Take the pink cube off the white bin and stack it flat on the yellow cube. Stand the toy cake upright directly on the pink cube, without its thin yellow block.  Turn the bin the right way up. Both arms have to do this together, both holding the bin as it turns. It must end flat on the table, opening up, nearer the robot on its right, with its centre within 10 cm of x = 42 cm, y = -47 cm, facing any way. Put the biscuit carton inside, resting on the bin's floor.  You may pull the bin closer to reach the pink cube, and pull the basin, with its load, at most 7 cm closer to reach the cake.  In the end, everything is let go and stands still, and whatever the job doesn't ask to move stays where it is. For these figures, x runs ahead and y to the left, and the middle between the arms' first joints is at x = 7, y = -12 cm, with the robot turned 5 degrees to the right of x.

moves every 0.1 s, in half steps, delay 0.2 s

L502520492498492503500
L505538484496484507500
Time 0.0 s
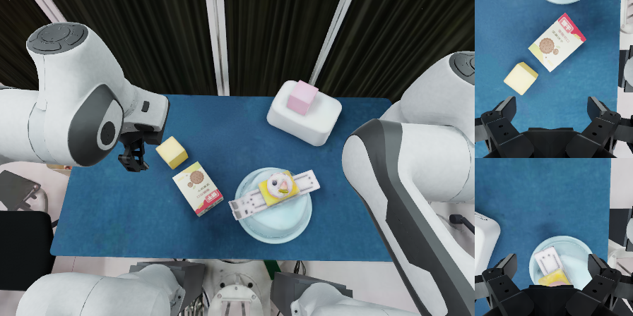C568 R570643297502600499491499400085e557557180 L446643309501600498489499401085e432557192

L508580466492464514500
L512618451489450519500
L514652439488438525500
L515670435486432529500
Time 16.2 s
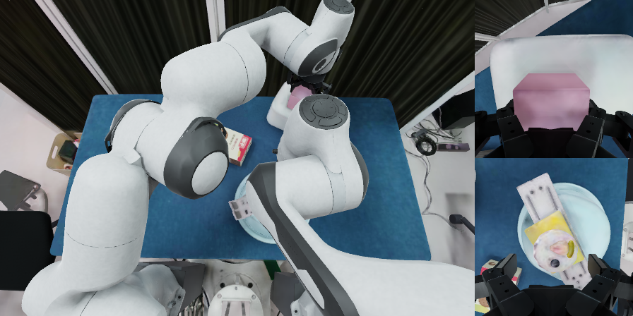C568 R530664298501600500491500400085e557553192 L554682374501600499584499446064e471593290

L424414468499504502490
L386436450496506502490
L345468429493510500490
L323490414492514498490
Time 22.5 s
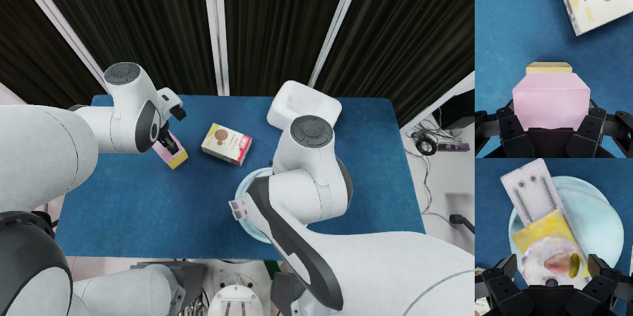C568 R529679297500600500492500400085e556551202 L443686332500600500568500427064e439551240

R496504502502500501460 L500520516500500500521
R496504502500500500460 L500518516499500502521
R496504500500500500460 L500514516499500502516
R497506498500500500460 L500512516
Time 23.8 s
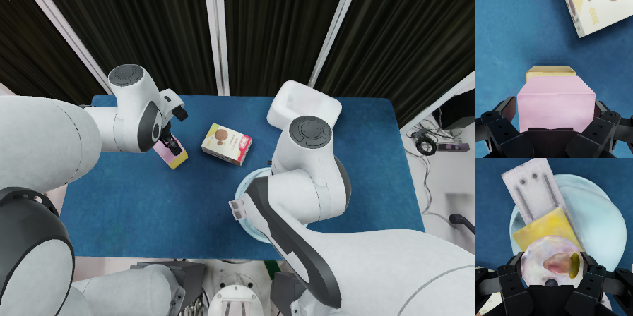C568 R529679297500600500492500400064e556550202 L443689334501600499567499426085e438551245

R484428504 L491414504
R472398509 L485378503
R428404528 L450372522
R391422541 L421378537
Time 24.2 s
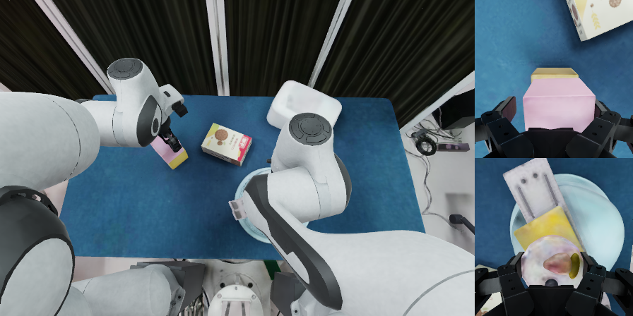C568 R527674298500600499492499400064e555551201 L443684337500600498568499427085e438551243

R353454554 L386404557
R332482563 L364430572
R324500574491502499490 L353448584
R324510585489500498490 L354462593497506498500
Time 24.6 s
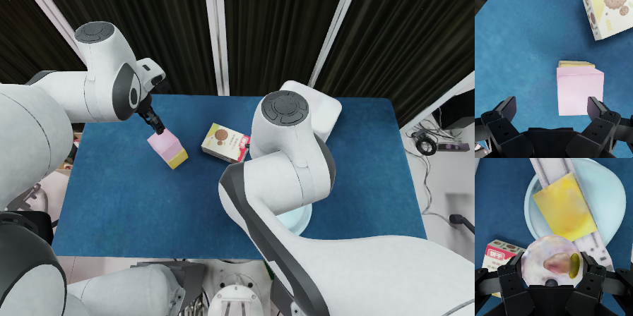C568 R509664304499600504492504400064e553551205 L429667345499600501569502428085e437551240

R328512595492500498490 L366470596495506497500
R329510600492500498490 L379474594495506497500
R328506597493500496490 L402476582495506497500
R328502597496500495490 L419476569497506498500
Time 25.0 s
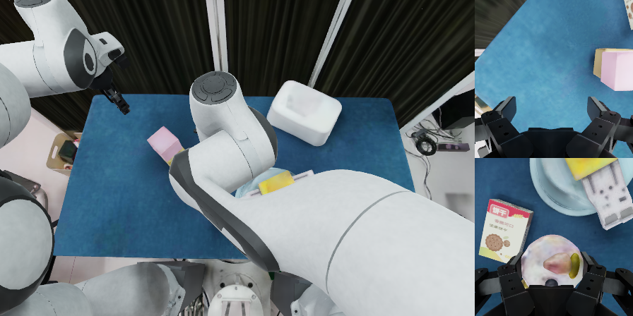C568 R483665314498600502492502400064e548552226 L406661358499600502570502428085e431553249

R338500593496500495490 L444478549497506498500
R347500590 L462480534497506498500
R376508579499502495490 L481482517496506500500
R401516575500502493490 L493484505497506501500
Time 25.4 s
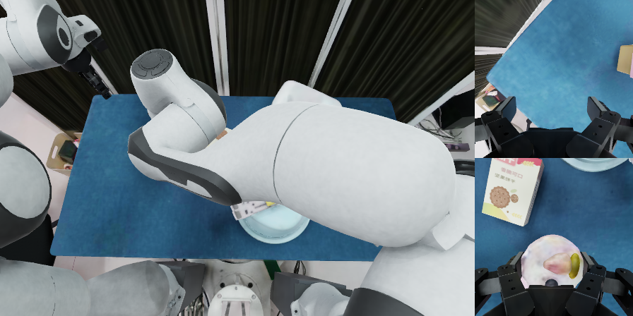C568 R457667324497600500492500400064e542560248 L395660368500600501570501429085e426556258

R439522562502502492490 L499486497497508501500
R466520552502502492490 L501486494498506499500
R489508540505502491490 L504486493498506499500
R504494533505502491490 L504486493498506499500
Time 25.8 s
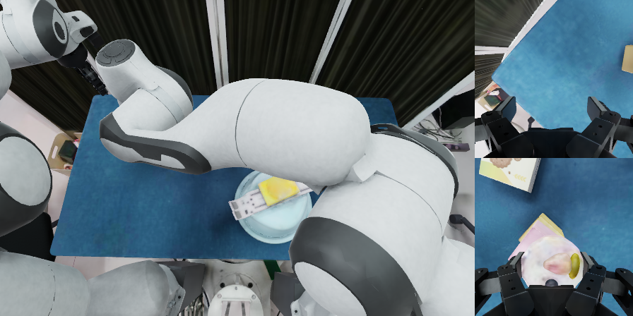C568 R442672329496600497492497400064e535569260 L393659369500600501570501428085e425557260

R512482528508500491490 L504486493498506499500
R514478524508500491490 L504486493498506499500
R514478524508500491490 L504486493498506499500
R513480521508500491490 L503486495
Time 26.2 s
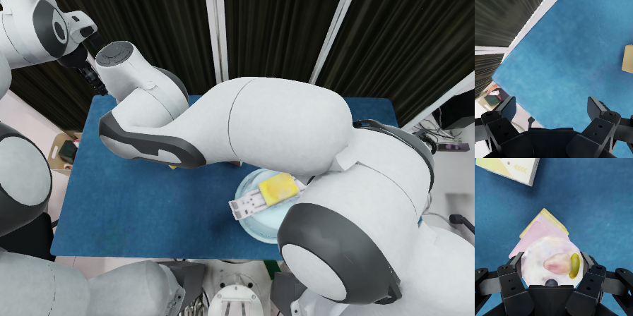C568 R441673331496600497492496400064e533572263 L393659369500600500570501428085e425557260

R515480522508500491490 L503488495
R515480522508500491490 L505490496
R515480522507500492490 L506494494
R515480522507500492490 L506494494
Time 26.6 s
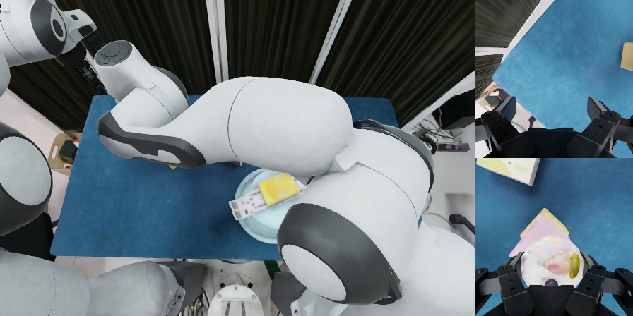C568 R441673331496600497492497400064e533572263 L393658369500600500568500427085e425557260

R515480522507500492490 L504494493
R515480522507500492490 L504494493
R515480522507500492490 L504494493
R512482519507502492490 L506494494
R509488512504502493490 L506494494
R504494505 L506494494
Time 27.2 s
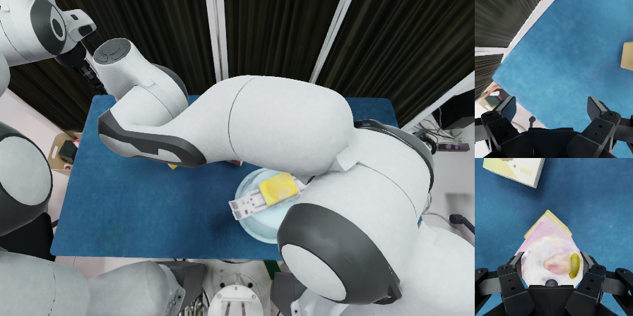C568 R442672333498600499492499400064e533572263 L393658369500600500568500427085e425557260

L505494496
L503494495
L503494495
L503494495
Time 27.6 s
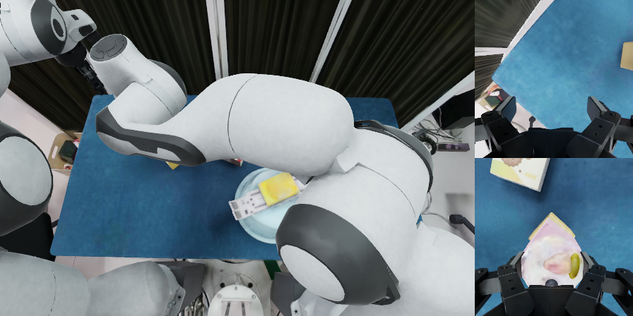C568 R443671334500600499491499400064e533572263 L393658369500600500568500427085e425557260

L505494496
L505494496
L505494496
L505496496
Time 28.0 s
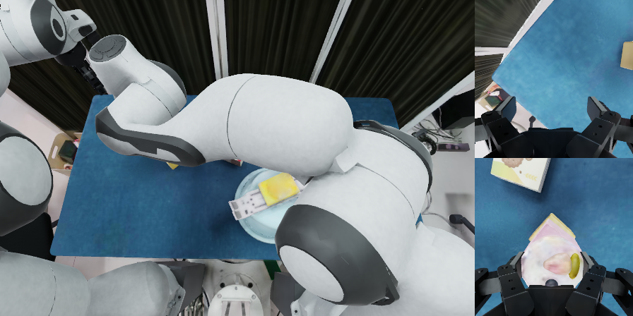C568 R443671334501600500491500400064e532572263 L393658369499600500568500427085e425557260

L505496496
L505498496
L505498496
L505498496
L503498495
R495508501 L503498495
R489514503 L503500495
R486524504 L505500496
R484530504 L505502496
R485532505 L505502496
R487530506 L505502496
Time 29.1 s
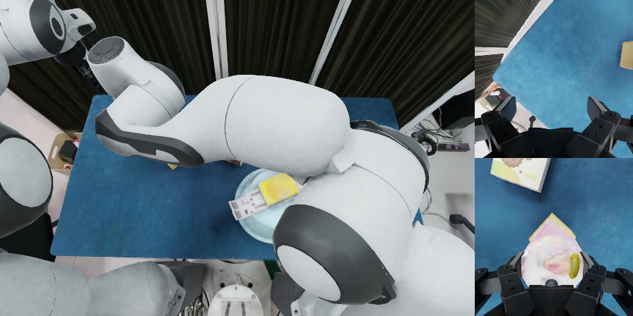C568 R442673333502600500491500400064e532573264 L393657369499600500568500427085e426557259

R489522507 L505502496
R491512508 L505502496
R489506507501500505521 L505502496
R489504507501500505521 L502500497
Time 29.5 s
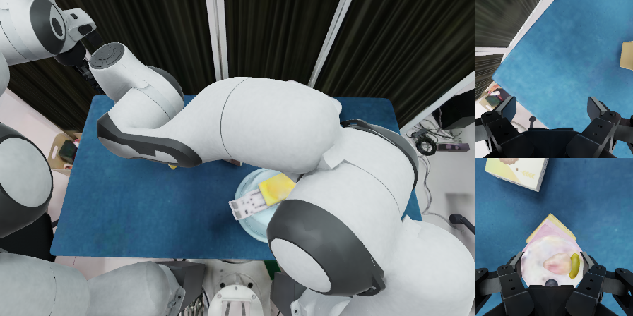C568 R442676333503600499491499400064e531574265 L393657369499600500568500426085e426557259

R490504506501500505521 L502500497
R490504506501500505516
R490504506
R490504506
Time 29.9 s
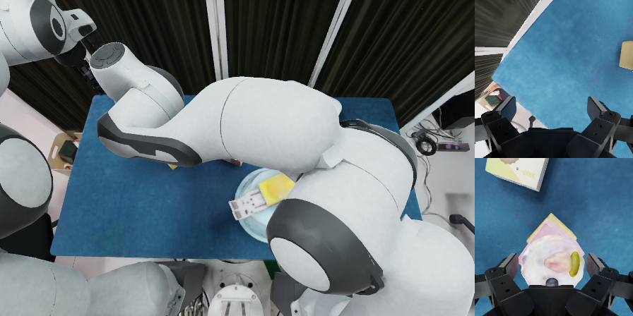C568 R442676334502600499491499400085e531574265 L393658368499600499568500427085e426557259

R491506504
R491506504
R491506504
R491506504
R491506504
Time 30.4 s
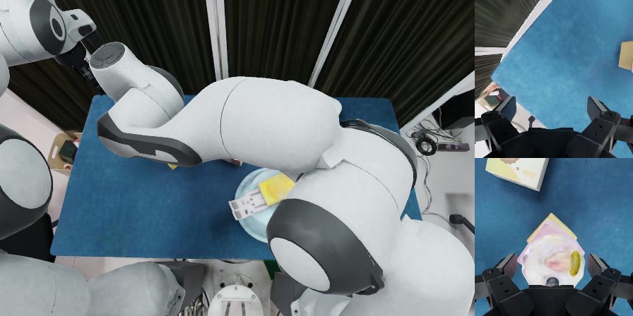C568 R442676334502600499491499400085e531575265 L394658368500600500568500427085e426557259

R494506503
R497482501
R500456500
R509420501
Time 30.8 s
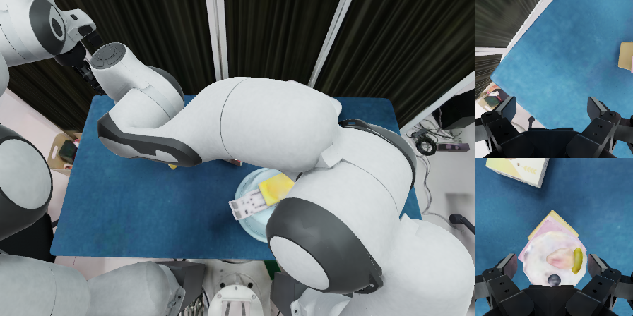C568 R441676334501600500491500400085e531574265 L394658368500600500568500427085e426557259

R520390498501500503500
R559402495502502508500 L522506506499506497492
R594424489502504513500 L542510511498512496492
R647468490503508518500 L588520519497526494483
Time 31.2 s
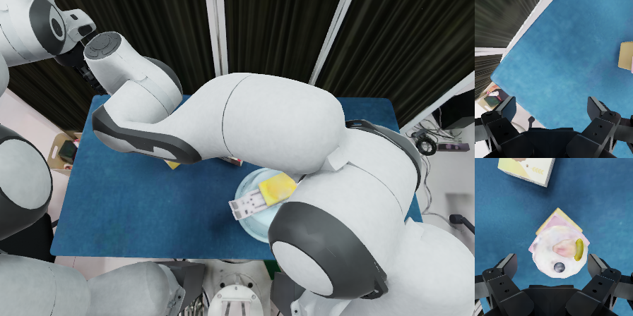C568 R441666338499600503489503401085e533571262 L394658368500600500568500426085e426557259

R683504490508510523500 L625530528494534490490
R706526487510512527500 L657538535494544487483
R716534481512512528500 L673546540493548484491
R715534479513514526490 L676550544491550483484
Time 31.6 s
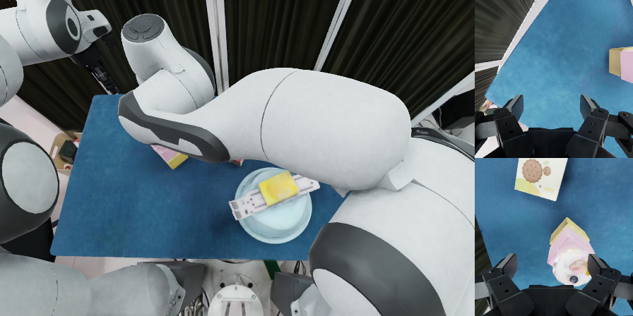C568 R460663342486599507484505401085e543562253 L410659371504600499555497417067e428557260

R711530478513514526490 L672552546492550482491
R704528482516514525479 L668550553493550480483
R701526487516514525488 L668550557493550480490
R701528491514514524479 L668548560494550478483
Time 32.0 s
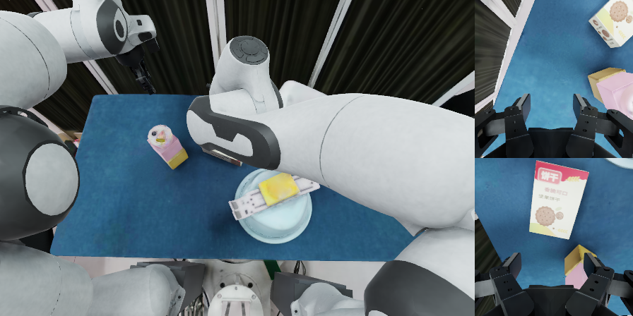C568 R490669344471595514476507403074e552555243 L438666374511599495531491405051e432560266

R697528494513514526489 L673548560494548478491
R694528499512514528479 L675548561495548476484
R691528501512514528488 L675548561497548477491
R685526500510512531479 L675548561498548476483
